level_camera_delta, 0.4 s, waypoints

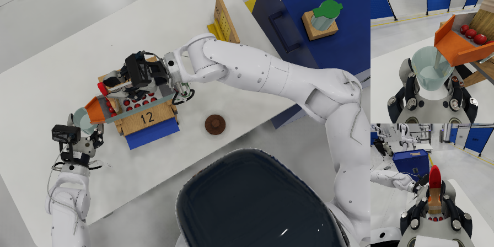R -180 920 265, -95 7 -30, -30 -1 95, 26. L -274 1124 240, 14 19 97, 99 -5 -13, 75. Camera 1314, 0 98 19, 100 0 0

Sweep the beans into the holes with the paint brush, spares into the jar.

R476490491500500501474 L500500500500500500460
